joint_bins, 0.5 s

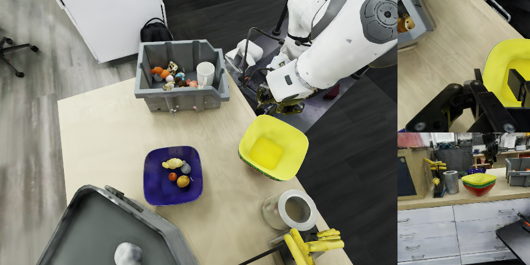R joints -24 -13 45 -127 -4 111 0, 440 132 214, -5 -25 -97, -35 91 -22, 38. Camera 818 226 703, -30 -32 -90, -73 69 0

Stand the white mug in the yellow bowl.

124 120 106 120 131 126 94 112
